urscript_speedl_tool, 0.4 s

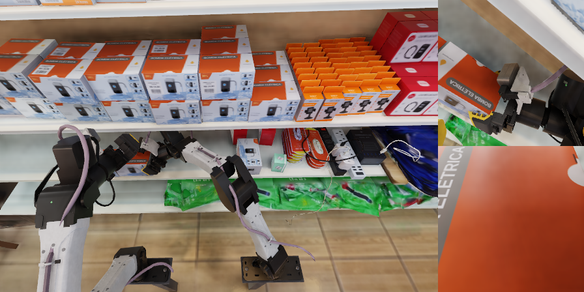R -304 689 473, -87 50 -2, -3 0 100, 69. L -304 488 368, -5 51 86, 78 -52 36, 94. Camera 748, -1 78 62, 100 1 0

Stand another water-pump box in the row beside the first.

speedl(in_tool([-0.033, 0.012, 0.016, -0.04, 0.00, 0.01]), a=5) # right
rq_move(121) # right
speedl(in_tool([0.000, 0.000, 0.000, 0.00, 0.00, 0.00]), a=5) # left
rq_move(0) # left
